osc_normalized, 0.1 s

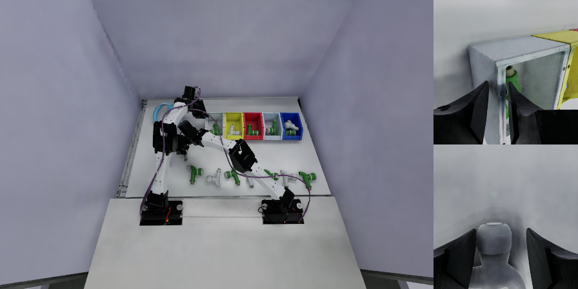R 339 262 27, 1 79 -62, 99 6 9, 57. L 550 93 79, 45 -49 -75, -3 -84 54, 22. Camera -197 32 965, 52 -1 -86, -1 -100 0

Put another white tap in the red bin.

[0.000, 0.000, 0.000, 0.000, 0.000, 0.000, -0.20, 0.000, 0.000, 0.000, 0.000, 0.000, 0.000, 0.95]
